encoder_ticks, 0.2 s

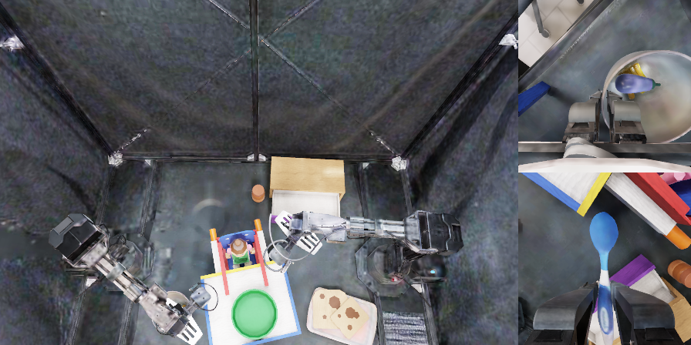R joints -5 -6 11 -6 79 -53, 56 -127 203, 10 8 -99, 65 75 13, 9. L joints -38 2 27 1 62 -90, -206 214 89, 0 1 -100, 64 77 1, 5. Camera -231 -23 1260, 43 1 -90, 2 -100 0
1996,1982,2169,1981,2947,1440,9,1619,2065,2350,2057,2755,1024,5

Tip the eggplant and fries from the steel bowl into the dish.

2116,1986,2134,1999,2959,1323,0,1613,2085,2353,2059,2757,1017,0
